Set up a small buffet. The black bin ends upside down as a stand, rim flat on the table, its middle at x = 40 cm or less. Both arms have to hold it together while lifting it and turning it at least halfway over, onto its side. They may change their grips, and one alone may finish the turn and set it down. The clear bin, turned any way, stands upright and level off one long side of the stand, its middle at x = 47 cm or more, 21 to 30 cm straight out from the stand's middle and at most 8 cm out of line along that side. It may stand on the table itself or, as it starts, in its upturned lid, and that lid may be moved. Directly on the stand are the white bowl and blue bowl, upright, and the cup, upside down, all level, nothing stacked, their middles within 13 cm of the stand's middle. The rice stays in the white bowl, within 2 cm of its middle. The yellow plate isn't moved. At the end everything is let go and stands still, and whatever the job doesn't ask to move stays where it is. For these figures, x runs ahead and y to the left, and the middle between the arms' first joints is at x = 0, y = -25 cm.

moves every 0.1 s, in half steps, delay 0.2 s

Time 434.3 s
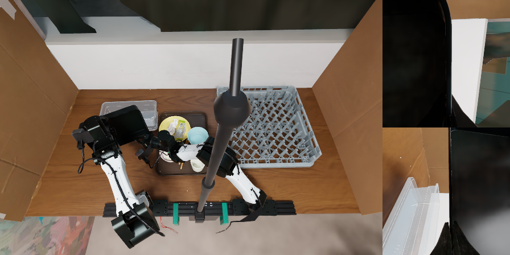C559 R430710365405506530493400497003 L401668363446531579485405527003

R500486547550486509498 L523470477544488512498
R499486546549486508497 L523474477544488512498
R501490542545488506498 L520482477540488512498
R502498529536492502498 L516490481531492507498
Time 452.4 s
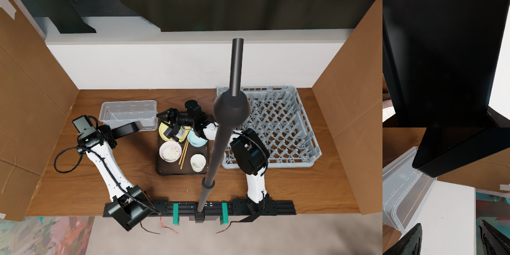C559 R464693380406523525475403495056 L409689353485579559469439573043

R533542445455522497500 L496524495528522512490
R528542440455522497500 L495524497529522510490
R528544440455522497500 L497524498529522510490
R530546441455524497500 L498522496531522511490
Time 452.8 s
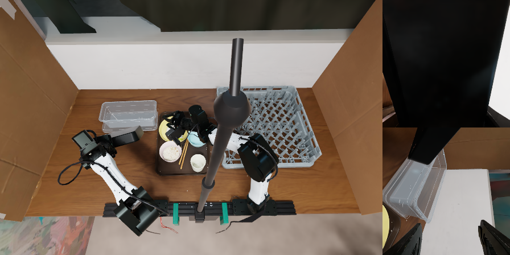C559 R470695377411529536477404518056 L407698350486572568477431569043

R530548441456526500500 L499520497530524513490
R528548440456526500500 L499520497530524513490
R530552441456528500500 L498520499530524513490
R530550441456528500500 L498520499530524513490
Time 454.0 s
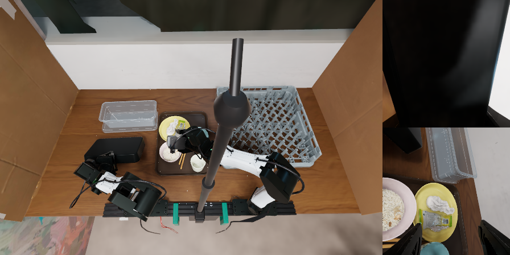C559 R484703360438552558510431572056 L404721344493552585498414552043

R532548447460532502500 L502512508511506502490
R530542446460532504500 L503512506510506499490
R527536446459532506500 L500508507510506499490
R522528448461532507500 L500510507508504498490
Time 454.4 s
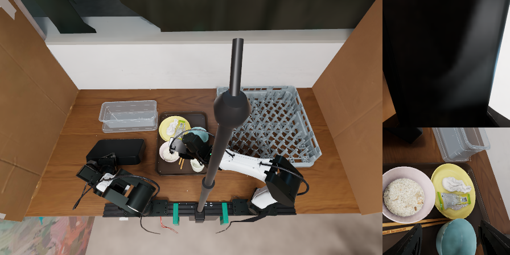C559 R489708354451564559526446580056 L404725344494550586500414550043

R518522450462532510500 L502512504506502497490
R515518451463532511500 L502514501505502496490
R516520449463532511500 L502516501
R517522447462530510500 L500516500
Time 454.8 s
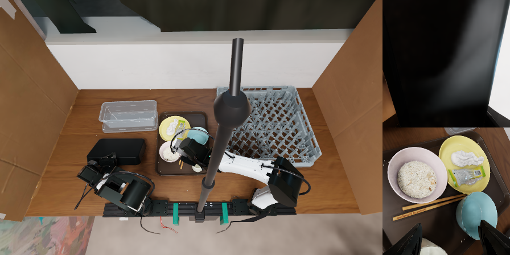C559 R495712348463574556545461581056 L404727345495547588502412547043

R515522446462530510500 L501516498
R514522448462530510500 L501516498
R505518456469520509500 L502516497
R505520456470516508500 L502514497
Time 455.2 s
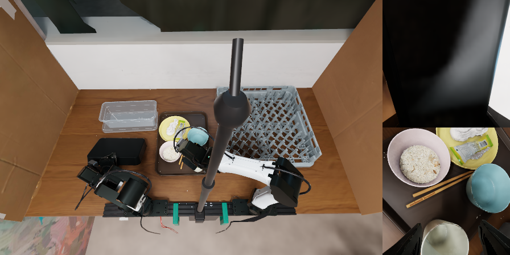C559 R500714342473582551562475574056 L404727345496546589502411546043

R504522454471510506500 L502514497
R503526451470508503500 L500514496
R499522455473504503500 L500514496
R498522457475502504500 L502514497
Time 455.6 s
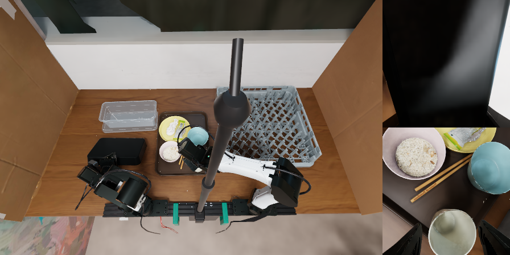C559 R502715340478585547574483565056 L404727345497545589503411546043

R499524455473500503500 L502514497
R502528453471500502500 L500514496
R500526456474498501500 L502514497
R498524460477496500500 L500514496
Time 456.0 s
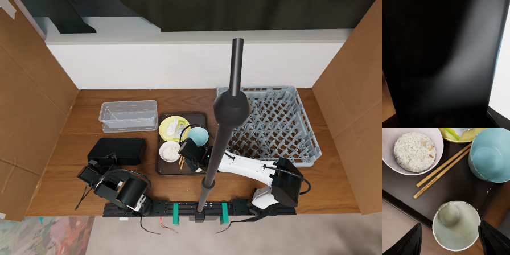C559 R504715338479588544580489559056 L404727345497545589503411546043

R497522461479494499500 L500514496
R495520465482490499500 L502514497
R494520466483488497500 L502514497
R494520466485486498500 L502514497
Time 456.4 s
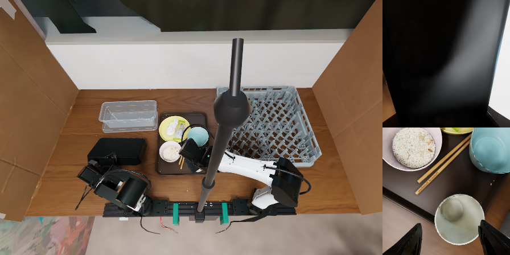C559 R504716336480589541583493555056 L404727345497545589503411546043

R494520466485486498500 L500514496
R494522466484486495500 L500514496
R494522466486484496500 L500514496
R494522466486484496500 L500514496
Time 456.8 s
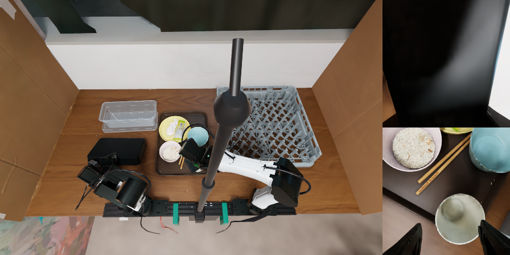C559 R504716336480589541584494555056 L404727345497545589503411545043

R496522467484484495500 L499514497
R496522467486484496500 L500514496
R496522467486484496500 L500514496
R496522467486484496500 L500512496
R496522467486484496500 L500514496
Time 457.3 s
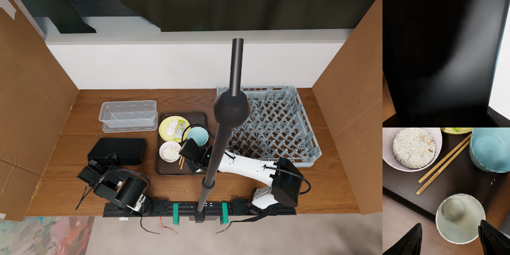C559 R504715336480589541584494555056 L404727345497545589503411545043

R496522467486484496500 L500514496
R498522471486486496500 L500512496
R503520476489488496500 L500514496
R505518484491492495500 L500512496
R507516488494494494500 L500514496
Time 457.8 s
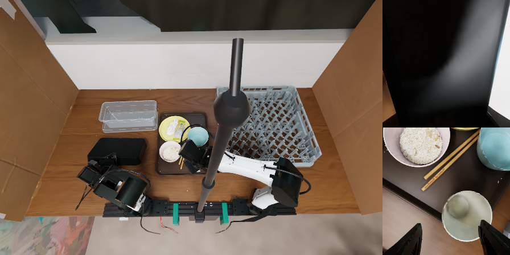C559 R503716334478590537581496558056 L404727345497545589503411545043

R506516490496496495500 L500514496
R506514490496496495500 L500514496
R508516491496498495500 L500512496
R508516491496498495500 L500512496
R508514491496498495500 L500512496
R508516491496498495500 L500512496
R508514491496498495500 L500512496
R508516491496498495479 L500512496497496498540
R508516491496498495479 L500512496497496498540
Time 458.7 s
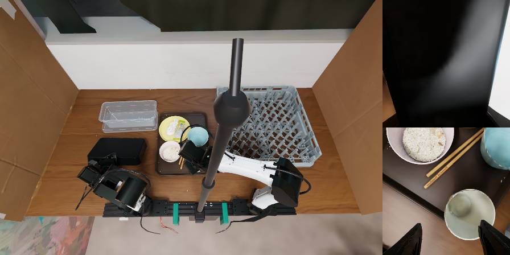C559 R503716333477591536581497559056 L404727345497545589503411545043

R508514491496498495489 L499508497498498499540
R508516491496498495500 L492490505503500502511
R507516492496498495500 L493486508505502503505
R508516491496498495500 L493484508505502503500
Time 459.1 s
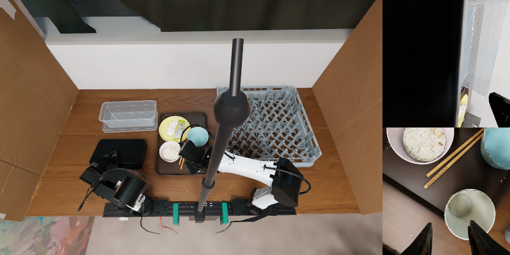C559 R503716333477591536581497559035 L405731344496548587499412548087

R507516492496498495500 L493484508505502503500
R507516492496498495500 L492484509505502503500
R505534496496498495500 L491496499503502502500
R501552498496498495500 L492510490501504503500
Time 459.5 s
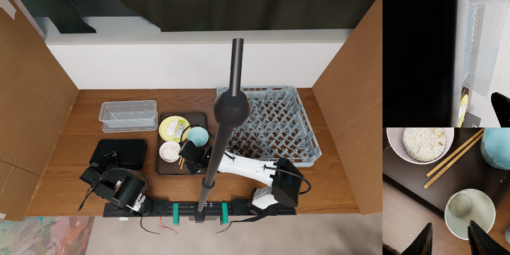C559 R503716333477591536581497559035 L405731344496549587499413549090

R502570501495498492500 L492518482499506502500
R506580501493498489500 L494518478498508503500
R509578501494498490500 L492502474500508507500
R507574500493496491500 L487486471503508511500
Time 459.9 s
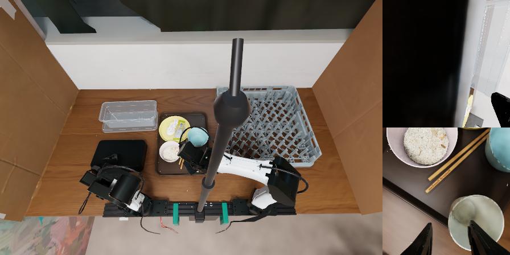C559 R501721334476590536581498559035 L406737340498553585495415553090

R510566499493498491500 L481474470505508515500
R512558500493498491500 L476474465503508518500
R514548499495498492500 L473460470501508522500
R517540499495500492500 L471448474502508524500
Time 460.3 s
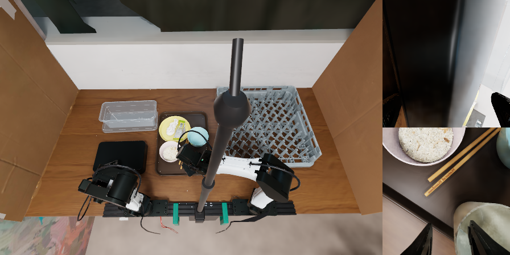C559 R499729335476590536580498560035 L408739333502556583491418556090

R517534499493500491500 L463426488504506528500
R517530499495500492500 L457416498508506530500
R517526499495500492500 L460416504507504527500
R517524499494500494500 L464430506507502523500
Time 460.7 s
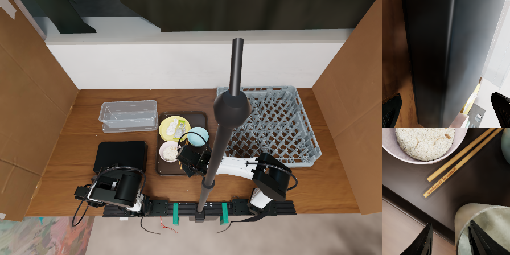C559 R499731335476590535580497561035 L409735328504559581491420559090

R517524499494500494500 L466438506508500518500
R517524499495500492500 L469442505507500516500
R517524499495500492500 L469444505507500516500
R517524499495500492500 L469444505508500518500
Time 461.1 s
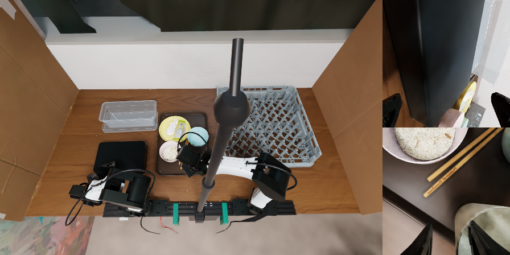C559 R499731335476590535579497561035 L408728328503559581495419559090

R517524499495500492500 L471448506507500516500
R517524499495500492500 L472452504507500516500
R517524499495500492500 L472452504507500516500
R515522497496500495500 L472450504507500516500
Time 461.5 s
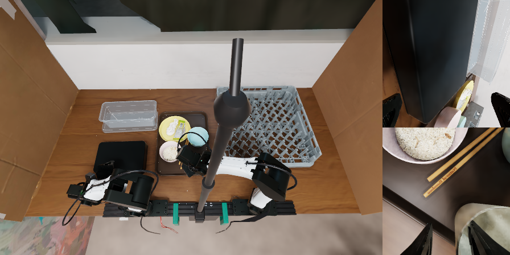C559 R499731335476590535579497561035 L408725328503559581495419559090

R510514499 L471452506507500516500
R504506500 L471458506509500517500
L474462505507500516500
L475464506508500514500
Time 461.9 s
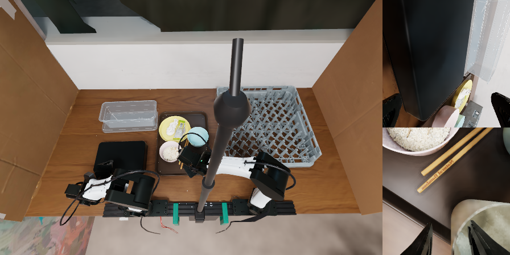C559 R501734335479592534579496561035 L407723328503559581495419559090

L475464506508500514500
L475464506508500514500
L475464506508500514500
L475464506508500514500
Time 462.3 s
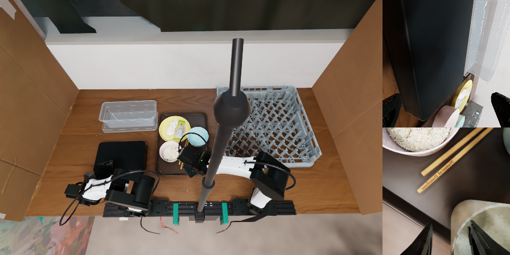C559 R501734335478592534579496561035 L407723327503559581496419559090

L475464506508498514500
L475464506508498514500
L477464507506498513500
L477466507507498511500
L478466506507498511500
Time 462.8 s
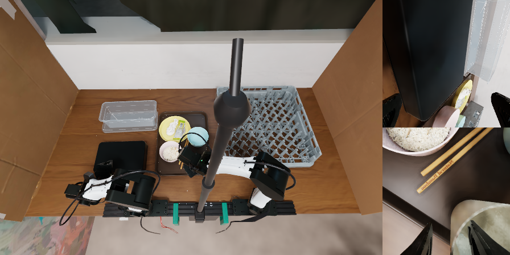C559 R501734335478592533579497561035 L407723327502559581496419559090

L478468506507500511500
L478468506507500511500
L477468507507500511500
L477468507507500511500
L477468507507498511500
L477468507507498511500
L478468506507498511500
L478468506507500511500
L478468506507500511500
L478468506507500511500
L477468507507498511500
L477468507507498511500
L478468506507498511500
R500500500500500500465 L478468506507498511500
R500500500500500500465 L478468506507498511500
R500500500500500500489 L478468506507500511500
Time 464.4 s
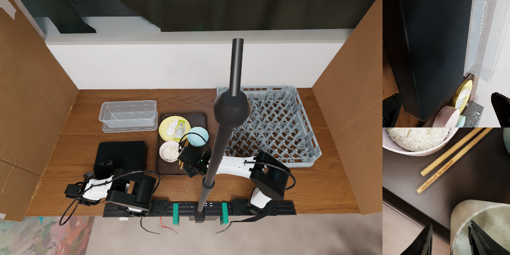C559 R501734335478592533579497561023 L407723327502559581497419559090

R500502500500500500492 L478468506507498511500
R500502500500502500492 L480470507507500509500
R501502498500502500492 L484472507507500509500
R498464499 L486446512507500509500
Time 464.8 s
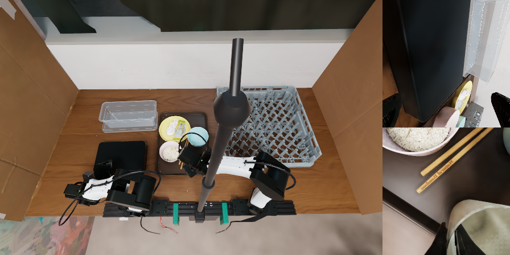C559 R501734335478592534579496561009 L406722327501558581498419558090

R501428498 L492418518508500507500
R492400505498502508492 L499406525509502508500
R475378518501502522492 L509410531512506507500
R469382528499504534492 L531428534515512502500
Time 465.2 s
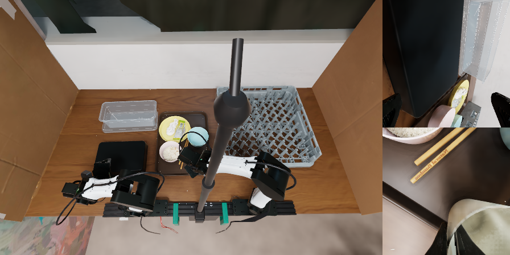C559 R504732333485594530579493561009 L406716328500558581498419558090

R476396530494504538492 L543438537519516500500
R481414528489504542492 L556444540523520497500
R479420527484504546492 L563448542525524496500
R475422527481502552492 L571454542526524495500
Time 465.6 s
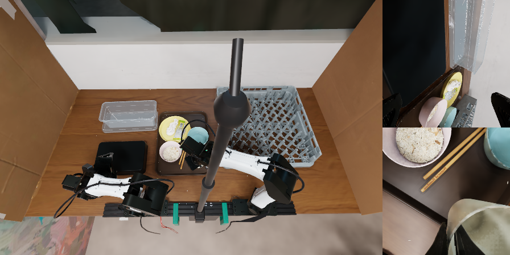C559 R503720338475593528582505557008 L412709332506555583501417555090

R472422528482500554492 L579460540527526490500
R470422527483500557492 L582464539526524487500
R471420525482500559492 L580466538526524487500
R473420521480500558492 L581466536524524484500
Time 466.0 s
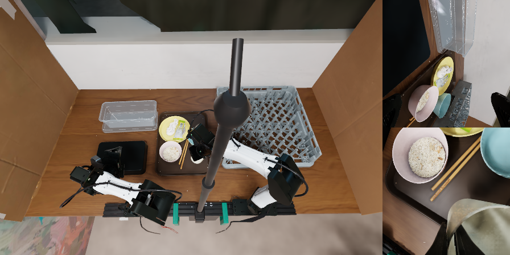C559 R503715344458589520582528549008 L423704338517547586508412547090

R475422518478500557492 L585468534521526480500
R475424518478500557492 L586470532520526477500
R477426519475500557492 L588472529517524475500
R479432516474500556492 L587474526514524473500
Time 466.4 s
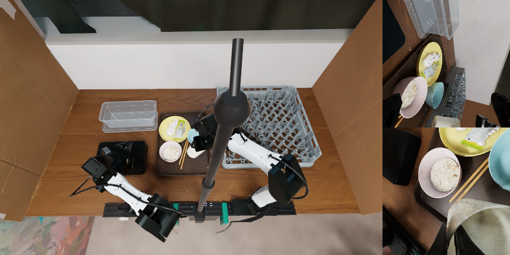C559 R502708351438577515574552542008 L434700344530536588515407533090

R482440515470500554492 L586476523510524471500
R484450511465500551492 L584482524506524471500
R488456509463498550492 L580486522502522473500
R488458509462498549492 L576488524501520475500
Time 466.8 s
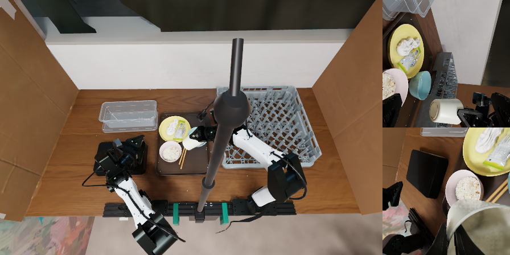C559 R500699358419557513558574535008 L447696350545523586517403517090

R490458508463498548492 L570490527502518478500
R493470496466496534492 L544498519497510482500
R496472495465496532492 L536504517491508483500
R495470501469498533492 L536498517498508487500
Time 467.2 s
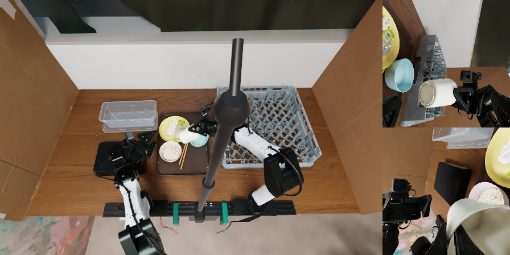C559 R499694364408537510538589525008 L460692354559512580512401506090

R496474502469498528493 L535492516502508492500
R497482501466498526493 L531500514499506490500
R496482502469498526493 L527500514500506493500
R500484504468498523493 L523498511501506494500
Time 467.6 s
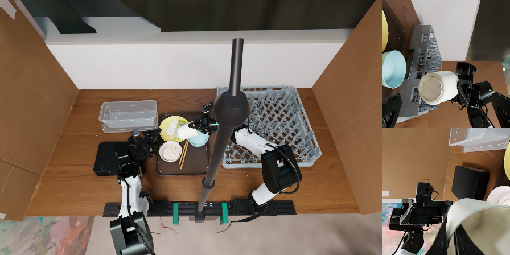C559 R498689367403521509523596518008 L466691357565509576508400505090

R500490500468498516493 L518498508500504496500
R500492500470498515493 L517498507500504496500
R499488502477498515493 L517498507
R499490506477498515493 L518498508502504497500
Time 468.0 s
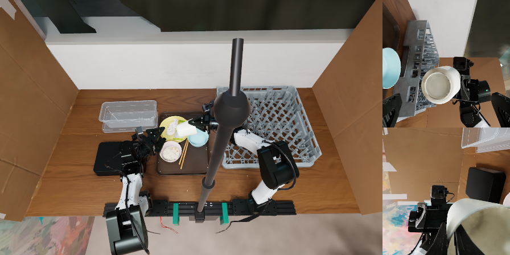C559 R498687369401510509511599510008 L470691358568506573506400503090

R498494503478498510493 L515496506
R499496502479498508493 L510498506
R500496500483498509493 L510496503499502497500
R500496500487498506493 L508496502
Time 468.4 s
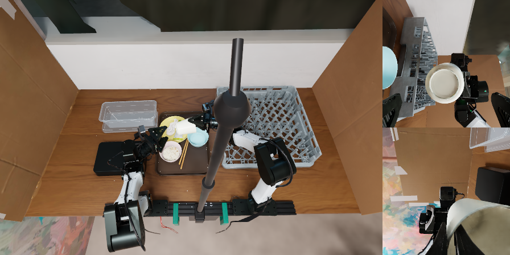C559 R498685371400503509503600504008 L472691359569505572505400502090

R499500497487498502493 L505494503
R499498497491498499493 L505494503
R499496497 L505492503
R499494497 L505492503
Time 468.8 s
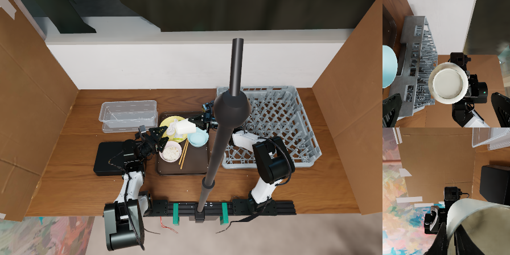C559 R498685371400501509500600499008 L473691360570505572505400503090

R499492497 L503492502
R499492497 L503492502
R499492497 L503492502
R499492497 L503492502
R499492497 L503492502
R499492497 L503492502
R498492499 L503492502
R498492499 L503494502
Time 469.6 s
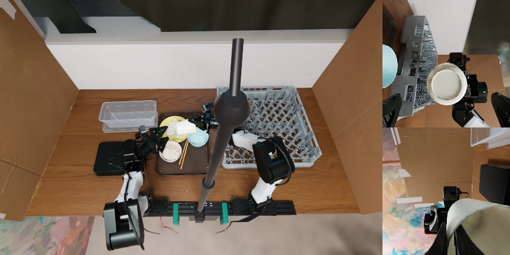C559 R498685371400501509501600497008 L473691360570505572504400503090

R500490500 L502494501
R500490500 L502496501
R500490500 L502496501
R500490500 L502496501
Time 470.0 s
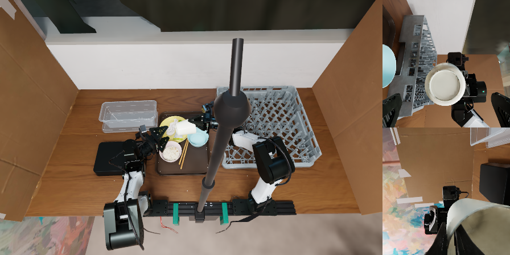C559 R498686371400501508501600496008 L473691360570505571504400502090

R500490500 L499496502
R500490500 L499496502
R500490500 L499496502
R500490500 L500496500
R500490500 L499496502
R500490500 L499496502
R500490500 L499496502
R500490500 L500496500
R500490500 L520498514500510504500
R499492502 L537500524498518508500
R499494502 L532494524502516508500
L533488519508510507500
L534488513509506505500
L535488516507502504500
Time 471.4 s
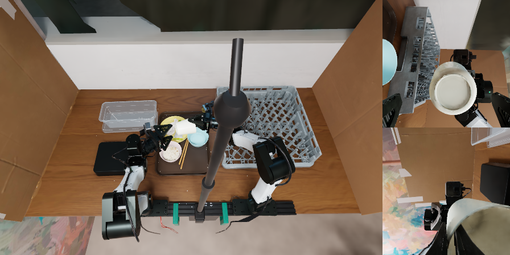C559 R498685371400501508501600497008 L478693362575508566506400506090

L522486518507498504500
L515486518507496504500
L513484517508496502500
L514484515508498502500
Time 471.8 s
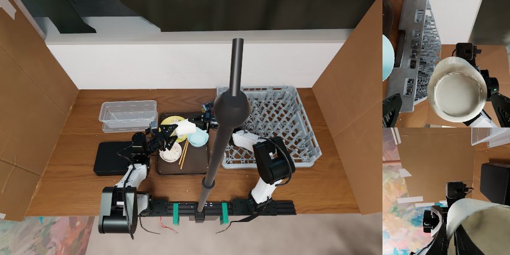C559 R498685371400501508501600497008 L484694363577509564507400506090

L514486515506498501500
L511486513506498501500
L511484513506498501500
L511484513
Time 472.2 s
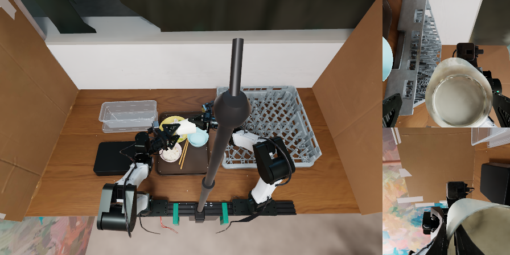C559 R498685371400501508501600497008 L486694364576509564508400505090

L507482511
L503484511
L501484510
L502484508
